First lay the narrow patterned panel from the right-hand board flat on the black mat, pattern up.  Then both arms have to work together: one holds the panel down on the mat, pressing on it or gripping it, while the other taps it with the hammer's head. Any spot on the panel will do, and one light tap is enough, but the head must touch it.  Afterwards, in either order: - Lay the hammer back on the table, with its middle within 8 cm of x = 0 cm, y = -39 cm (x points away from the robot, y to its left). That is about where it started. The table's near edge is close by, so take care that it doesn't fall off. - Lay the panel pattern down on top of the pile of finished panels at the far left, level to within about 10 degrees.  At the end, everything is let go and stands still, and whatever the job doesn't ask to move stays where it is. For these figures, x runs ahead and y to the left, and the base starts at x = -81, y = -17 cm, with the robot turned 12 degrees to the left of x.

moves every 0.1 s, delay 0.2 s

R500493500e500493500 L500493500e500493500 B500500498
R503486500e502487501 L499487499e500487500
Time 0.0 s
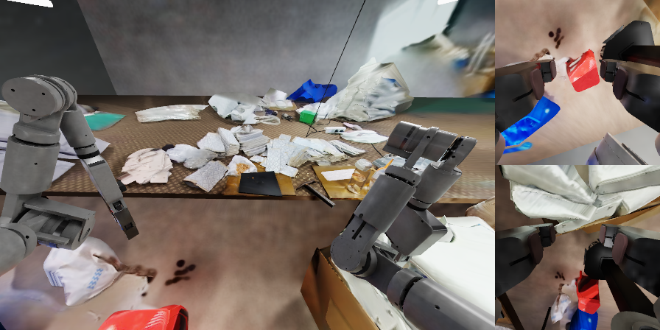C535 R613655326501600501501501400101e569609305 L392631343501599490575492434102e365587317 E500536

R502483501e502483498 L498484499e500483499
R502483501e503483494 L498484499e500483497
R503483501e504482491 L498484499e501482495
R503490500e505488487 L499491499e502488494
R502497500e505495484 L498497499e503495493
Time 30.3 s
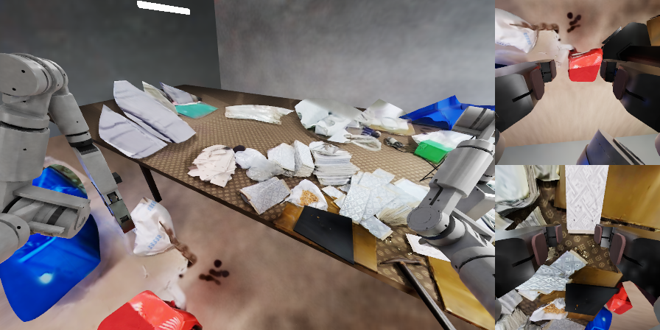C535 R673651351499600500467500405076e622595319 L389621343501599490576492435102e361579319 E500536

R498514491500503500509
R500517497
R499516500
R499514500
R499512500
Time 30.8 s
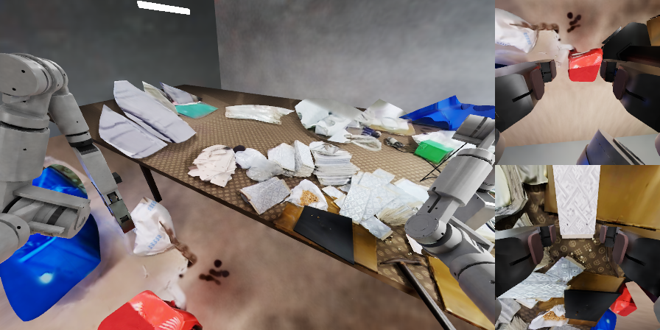C535 R674657346500600500463500407101e621599317 L389621343501599490576492435102e361579319 E500536

R499511499
R500509501
R501507503
R500506503
R500505502
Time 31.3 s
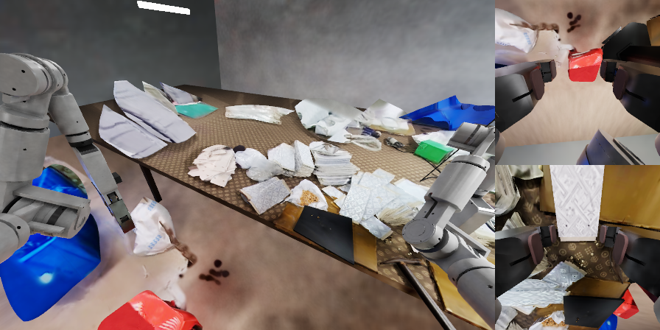C535 R674662347500600500463500407101e620603316 L389621343501599490576492435102e361579319 E500536

R500503501
hold
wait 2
R498502500
R498503500
R499502500500500500482
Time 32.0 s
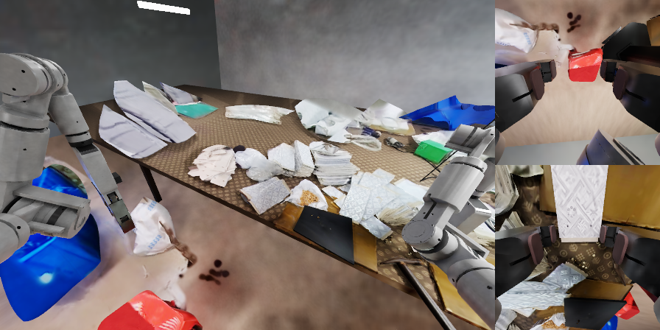C535 R674664347500600500463500407101e620603315 L389621343501599490576492435102e361579319 E500536

R500501500500500500482
hold
R500500501500500500509
hold
R500500500500500500506
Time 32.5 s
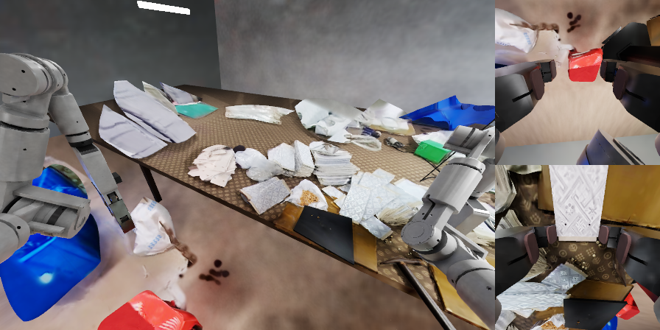C535 R674665347500600500463500407083e620604315 L389621343501599490576492435102e361579319 E500536

hold
hold
R500500500500500500505
hold
hold
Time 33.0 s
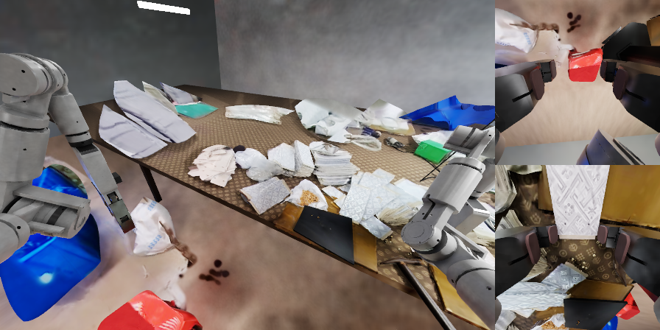C535 R674664348500600500463500407081e620604315 L389621343501599490576492435102e361579319 E500536

hold
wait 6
R500500500500499500516
R500501500500498500516
R500501500500499500505
hold
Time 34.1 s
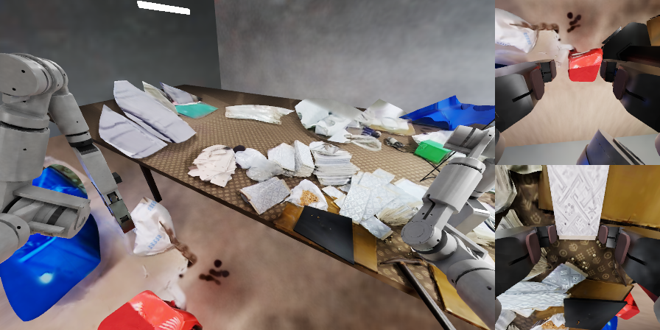C535 R674665348500600500464500407097e620604315 L389621343501599490576492435102e361579319 E500536

hold
hold
hold
hold
hold
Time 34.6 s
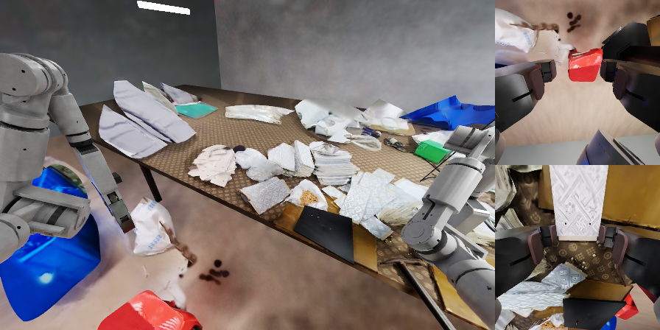C535 R674665348500600500464500407095e620604315 L389621343501599490576492435102e361579319 E500536

hold
hold
R500501500500500500495
R500501500500500500495
hold
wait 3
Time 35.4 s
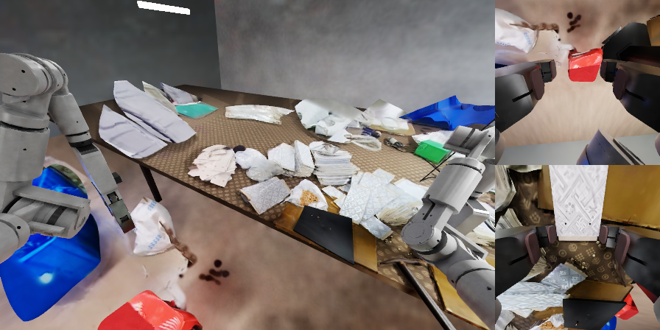C535 R674665348500600500464500407090e620604315 L389621343501599490576492435102e361579319 E500536

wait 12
R500500500500500500495
R499500500500500500495
hold
R500500500500500500506
hold
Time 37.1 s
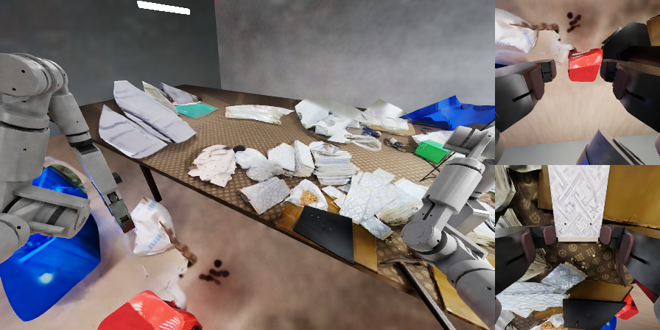C535 R674665347500600500464500407080e619604315 L389621343501599490576492435102e361579319 E500536

R500500500500500500507
hold
hold
R500500500500500500505
hold
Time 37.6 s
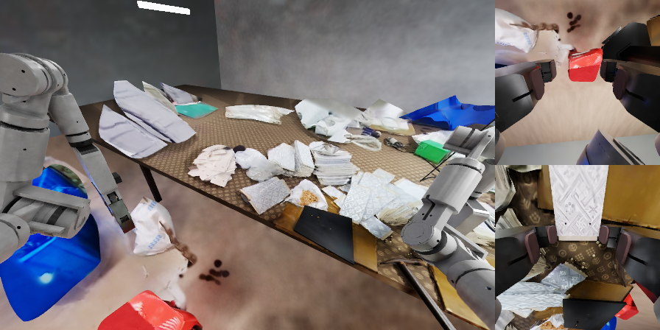C535 R674665347500600500464500407083e619604315 L389621343501599490576492435102e361579319 E500536

hold
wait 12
R500495500
R500490500
R500484501
R500480501
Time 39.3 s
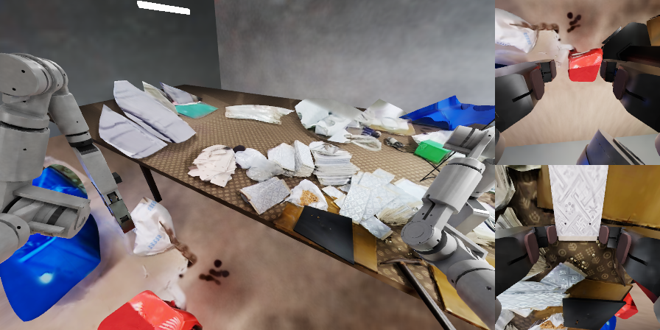C535 R673663348499600500464500407084e620603316 L389621343501599490576492435102e361579319 E500536

R501478501
R501478500
R501483500
R501489501
R500495500
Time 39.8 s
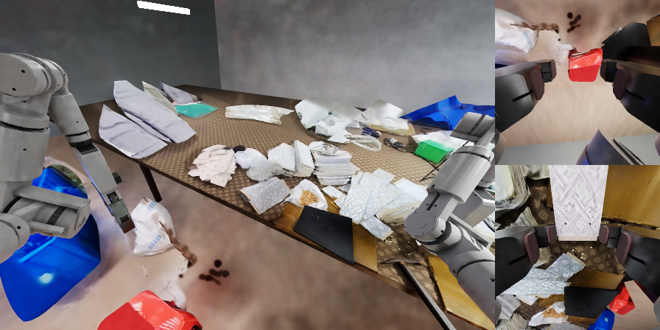C535 R672653348499600500464500407083e621597318 L389621343501599490576492435102e361579319 E500536

hold
hold
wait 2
R486496502500498500500 L512502508502502497500
R471493504500497500500 L524503516505505494500
R453489508500495500500 L537505524508508491500e492500497
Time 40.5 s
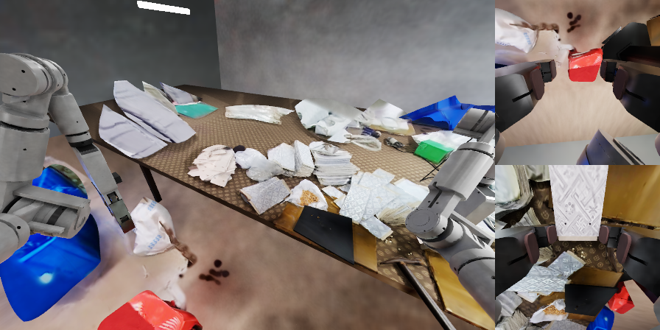C535 R672652348499600500464500407083e620596319 L390622344502600490575492435102e361579318 E500536

R441486509500493500500 L546506531509509489500e492503496
R436488510501493500500 L545507532509509489500
R435492510501493500500 L549507532510510488500
R434497510500493500500 L550507532510510487500
R434500510500493500500 L549507532509509487500
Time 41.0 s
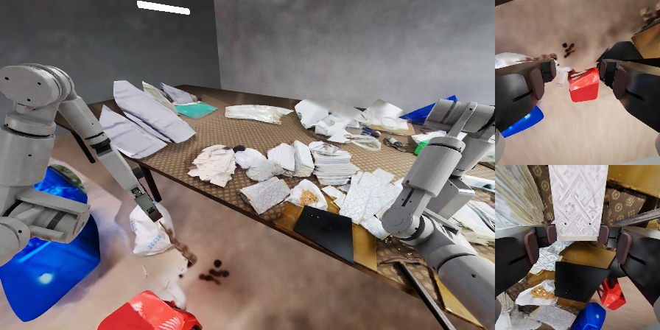C535 R646646351499600500474500403083e603597321 L411624359519598504562491422102e361582318 E500536

R434503510500493500500 L549507531509509488500
R434504509500493500500 L549508531509510488500
R433505509500492500500 L551510527509510487500
R433505509500493500500 L552512523509509485500
R433505508500493500500 L555515513509509483500
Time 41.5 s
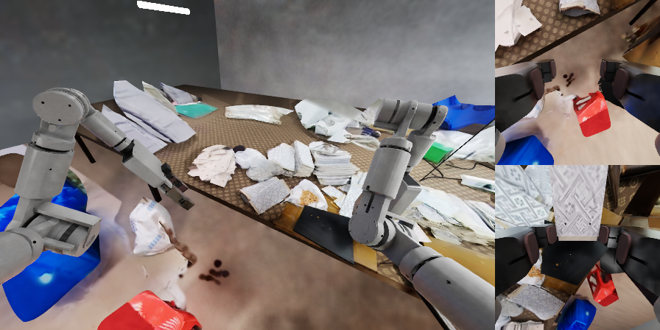C535 R612646355499600500485500401083e579598317 L438627377543589516544495410102e365594315 E500536

R433504508500492501500e466501485 L556518505508509482500e516551475
R434504508500493501500e471500486 L555522493506508481500e518556466
R436505508500493500500 L554524484505507480500
R436505508500493499500 L551526475504507480500
R435505507500493500500 L548527470503506480500
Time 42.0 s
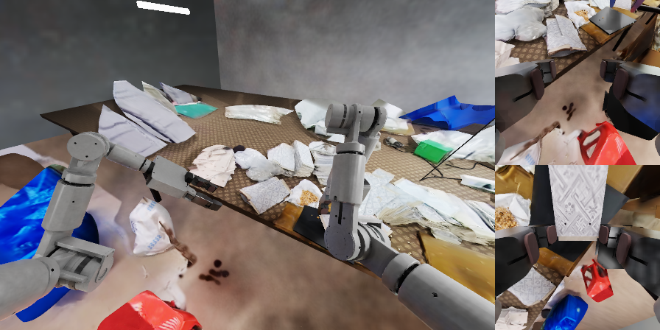C535 R578648360499600500497500400083e560598310 L466635382572567520528499404102e373617303 E500536

R454516505500495500500 L547527469502506480500
R476527503500497499500 L547527469502506480500
R489528500 L547526469502505480500
R497524499 L548526469502505480500
R500516499 L537520476501504484500
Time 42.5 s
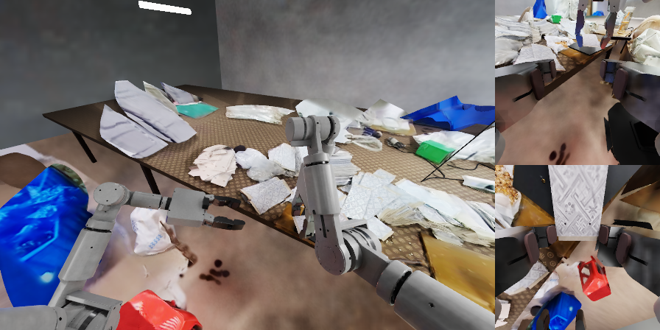C535 R554658363499600501506501400083e553602304 L495649366594531513514501401102e384640278 E500536

R500509499 L525515483500503489500
R500504500500500500522 L512507492500502495500
R500501500500500500522 L503501498
R500500500500500500507
hold
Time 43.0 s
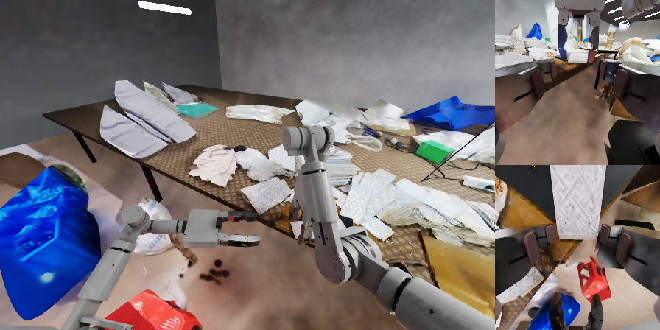C535 R554662362499600500506500400101e553605302 L507656358599514508508500400102e393646269 E500536

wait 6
R500492500
R500485500
R505474499499502500500
R509466498498504500500
R530474494493514498500
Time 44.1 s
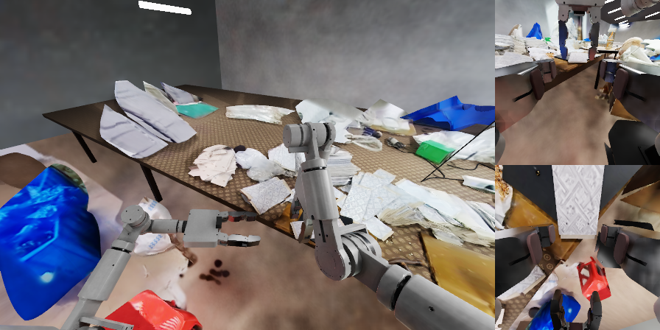C535 R554658362500600500506500400101e554603304 L507656358599514508509500400102e393646269 E500536

R549486489489523497500
R559493486487527497500e543486525
R562496487487527496500
R563494485486527496500 L510501501501500500500
R562494482486527496500 L519505502502500499500
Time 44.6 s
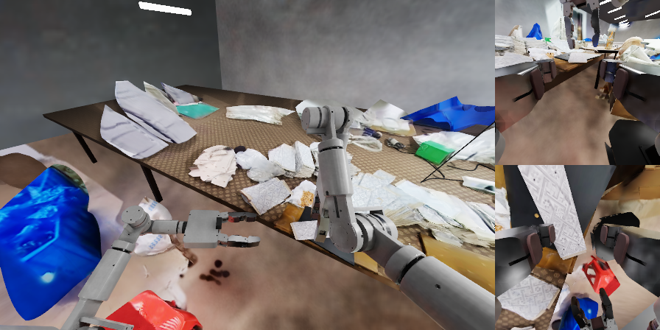C535 R577651356501599483471484406101e569594314 L509656358599514508508501400102e395644269 E500536

R561495479487527494500 L531510501503500498500e511475505
R558496475487526493500 L538513502504500498500e514477509
R555497470488525491500 L540515500505501499500
R554498466489524489500e523495503 L541514501505501498500
R550499463490522487500e516503499 L540512501504501498500
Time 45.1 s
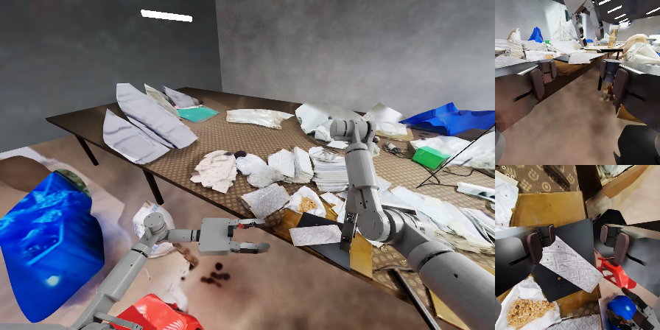C536 R611664343497591459424471442101e592601319 L526676360599511508507507401102e401648274 E500535

R543500459490521487500 L538511501503501499500e512492516
R543501456490520486500 L533507501e507493514
R544501455490520485500 L528507499
R542502456491519485500e519516491 L521505500
R541504457491518485500e519515490 L515504499
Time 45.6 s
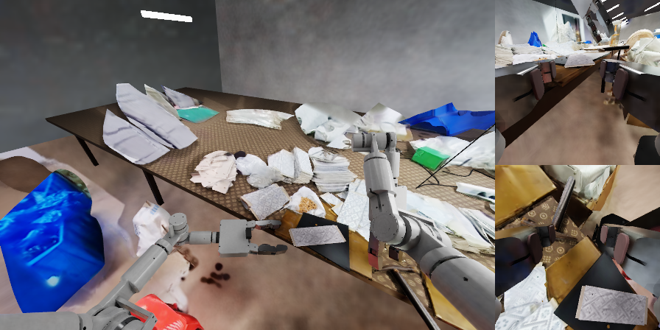C536 R633665324499583445404484477101e602605318 L542680362599509507506512401102e408645280 E500535

R523510474494511492500 L507504499e492499506
R508513491498504498500 L502504498e487500505
R502508498 L498508498
R501502499 L499507499
L500505499
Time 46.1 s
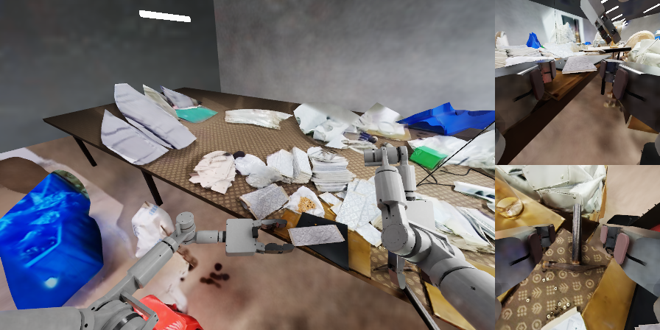C536 R647669310501577436400499498101e609611314 L548679362599509507506512401102e409644283 E500535

L500505499
L500504499
hold
hold
hold
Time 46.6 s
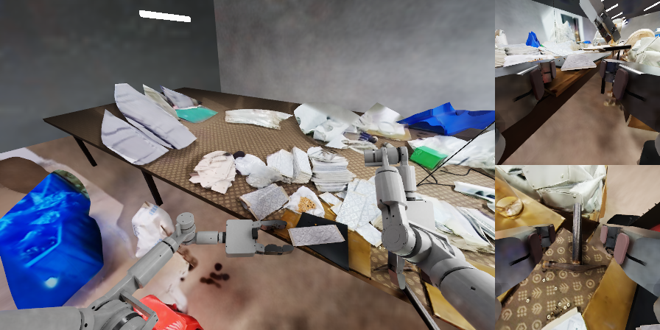C536 R647669310500577436400499498101e609611314 L548681361599509507506512401102e409644283 E500535

R500502500 L501500500
R499504500500499500500 L503499500
R499506500 L505499500
R499509501500498500500 L507499501
R500510501 L507499501e494496507
R499509501500498500500 L507499501e492496508
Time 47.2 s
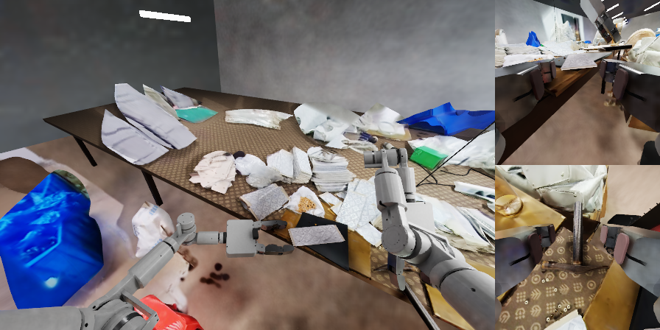C536 R647672310501577436400500498101e609613314 L549681362599509507506512401102e409643284 E500535

R499507500 L504501500
R499505500 L504500500
R500502500 L502499500
hold
hold
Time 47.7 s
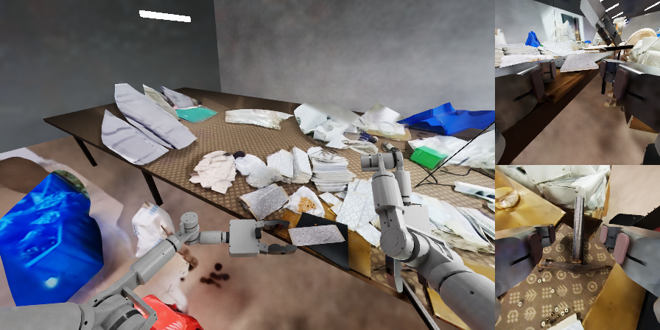C536 R647675310502577437400500496101e608614313 L552681362599509507506512401102e408642286 E500535

hold
R500502500500499500469 L502499500
R500505500500500500469 L504498500
R499507500500500500488 L503498500
R500508500500500500479
R500509500 Le491498504
R500508500500500500494 Le490498505
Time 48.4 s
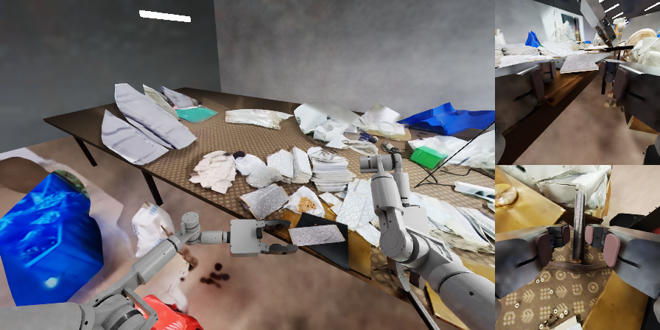C536 R647678310503577437400500495052e608615312 L553681362599509507506512401102e409642286 E500535

R500507499 L499502499
R499506499500500500508
R500503500500500500478 L500499500500500500471
R500500500500500500482 L500499500500500500471
L500500500500500500493
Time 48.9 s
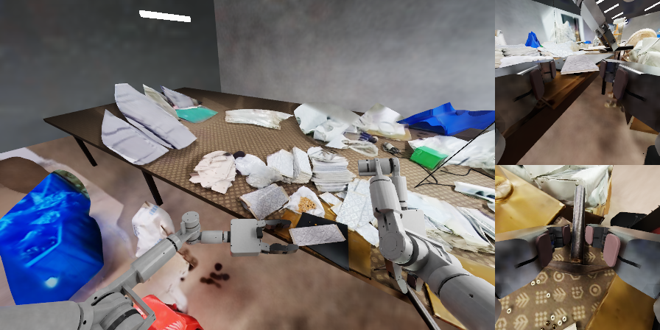C536 R647682310503577437400500495036e608616311 L553680362599509507506512401095e407641287 E500535

R500500500500500500512 L500500500500500500506
L500499500500500500505
L500499500500500500505
L500500500500500500505
L500500500500500500505
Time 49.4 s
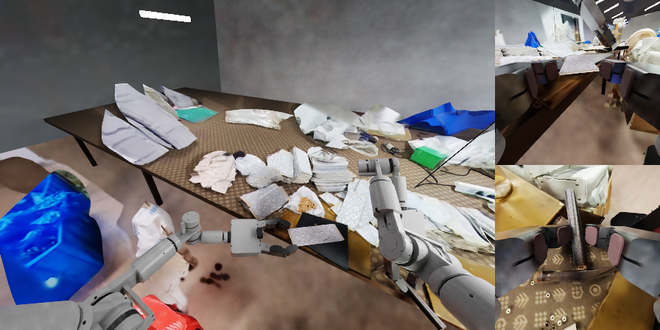C536 R647682310503577437400500495022e608616311 L553680362599509507506512401077e407641288 E500535

L500499500500500500505
L500499500500500500505
L500500500500500500505
L500500500500500500505
R500487500 L500500500500500502505
R500474500 L500501500500500505505
R500469501 L500501499500500503505e485499503
R500470501 L500500499500500501505e489498505
R500483501 L499502500500500501505
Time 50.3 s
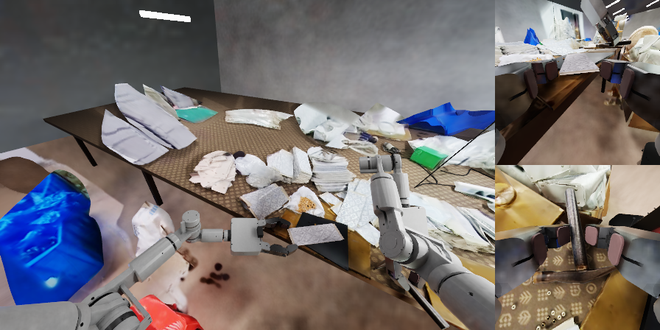C536 R646676310502577436400499495023e608615312 L553680362599512507506512401077e405642288 E500535

R501495501 L500500500500500500505
L500499500500500500505
L500499500500500501505
L500500500500500500505
L500500500500500500505
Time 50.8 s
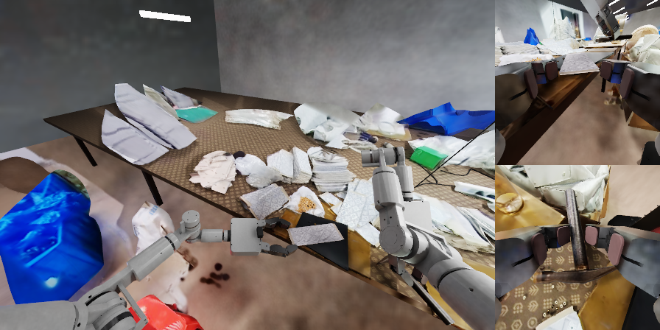C536 R646670310502577437400499495023e608612314 L553681362599513507506512401077e403641289 E500535

L500500500500500500505
L500500500500500500505
L500499500500500500505
L500499500500500500505
R488495505500501503500 L500500500500500500505
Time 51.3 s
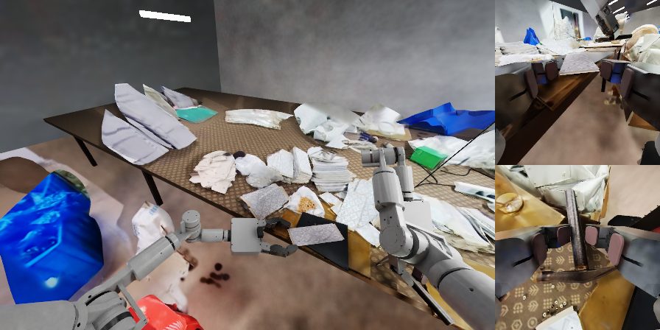C536 R646670310502577437400499495023e608612314 L553680362599513507506512401077e403641289 E500535

R475490510501502505500 L500500500500500500505
R460485516503503509500 L500499500500500500505
R450482520503503512500 L500499500500500500505
R446482522504504514500 L500500500500500500505
R445484522504504515500 L500500500500500500505
R445489523505505517500 L500499500500500500505
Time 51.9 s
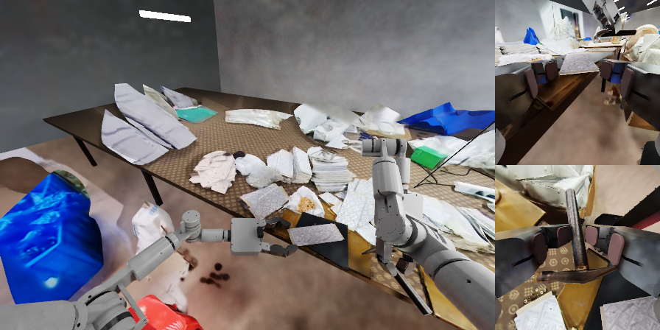C536 R629664317488579439401485500023e605604318 L553681362599513507506512401077e403641289 E500535

R444492523505505519500 L500499500500500500505
R444494522505506520500 L500500500500500500505
R446496521505506520500 L500500500500500500505
R444497521505506520500 L500499500500500500505
R444497522505506521500 L500499500500500500505
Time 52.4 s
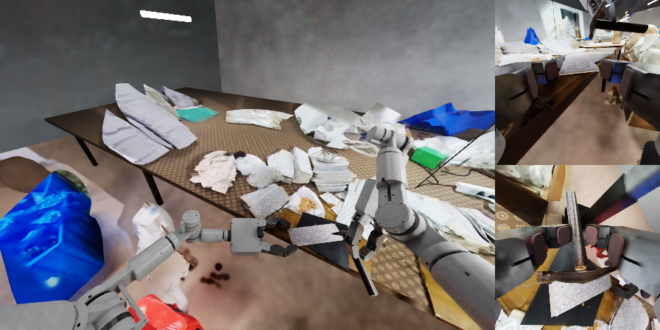C536 R597659330453573450414450507023e603597321 L553681362599513507506512401077e403641289 E500535

R445498521505506521500e490496500 L500500500500500500505
R447500519505506520500e487497500 L500500500500500500505
R464504511503504512500 L500499500500500500505
R487510504501501504500 L500500500500500500505
R497507500 L500500500500500500505
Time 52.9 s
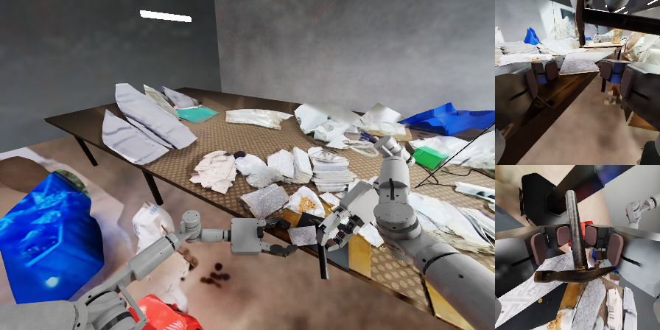C536 R572660340427557462436424510023e600596321 L553681362599513507506512401077e403641289 E500535

L500499500500500500505
L500499500500500500505
L500500500500500500505
L500500500500500500505
R500506500 L500499500500500500505
R500512500 L500500500500500500505
R500512500 L500500500500500500505
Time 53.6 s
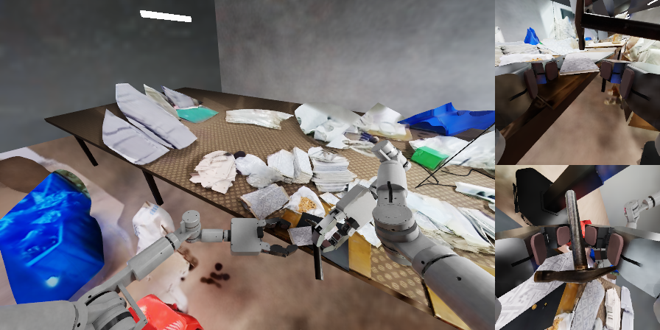C536 R571662340427557462436424509023e600598320 L553681362599513507506512401077e403641289 E500535

R500510500e500495501 L500499500500500500505
R500510500e499493502 L500499500500500500505
R498508501 L500500500500500500505
R499504500 L500500500500500500505
L500500500500500500505
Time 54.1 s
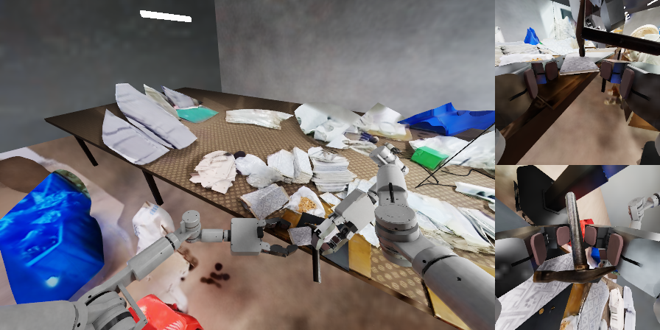C536 R572669340427557462436424510022e601598320 L553680362599513507506512401077e403641289 E500535

R500491500 L500499500500500500505
R500482500 L500499500500500500505
R500482501 L500500500500500500505
R499485501 L500500500500500500505
R499491500 L500499500500500500505
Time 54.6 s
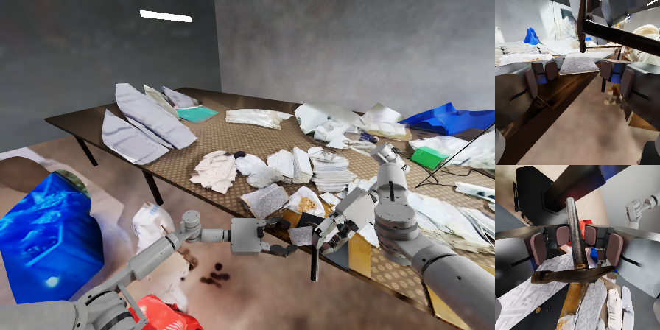C536 R571665339427557462436424510023e600596321 L553680362599513507506512401077e403641289 E500535

R500497500 L500499500500500500505
L500500500500500500505
L500500500500500500505
L500499500500500500505
R512499495497499496500 L500500500500500500505
R524499489494498492500 L500500500500500500505
R539499483491496487500 L500500500500500500505
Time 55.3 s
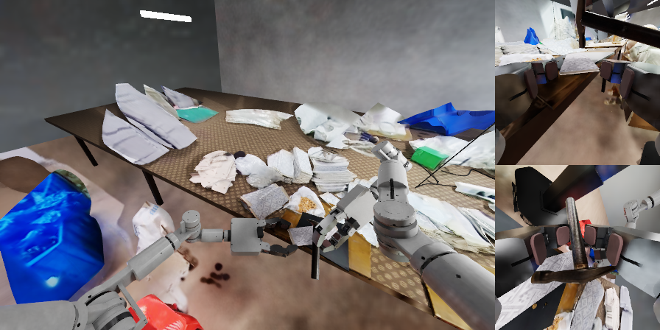C536 R572662339428557460435425510023e601595321 L553680362599513507506512401077e403641289 E500535

R551500479489495483500 L500499500500500500505
R558502476488495481500 L500499500500500500505
R559502475488495481500 L500500500500500500505
R556500476490496482500 L500499500499500500505
R554501477491496483500 L500498500499500500505e503479507
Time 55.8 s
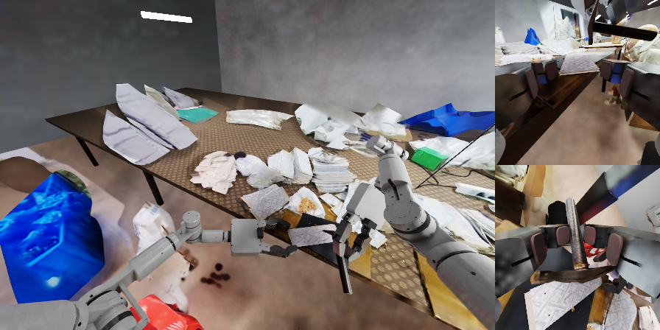C536 R597663328450566444415450515023e610596321 L553682362599513507506513401077e404639289 E500535

R554504477494498484500 L500497501500499500505e496492505
R554507477497499484500e500518494 L501500500500500500505e496501502
R553512477499500484500 L500506499500500500505
R550513477500500485500 L500504501500500500505
R551514477500500485500 L501501500500500500505
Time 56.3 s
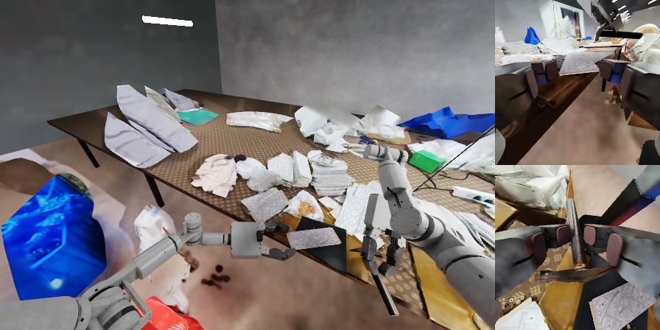C536 R627676319474573437403478515022e616606320 L554692363599514509507512401077e407642291 E500535

R550515477500500485500e498525487 L500501501500500500505
R534521484500500490500e496519490 L500501500500500500505
R516528491500501495500 L500500500500500500505
R507526496 L500500500500500500505e494500505
R501521498 L500501500500500500505e494499505
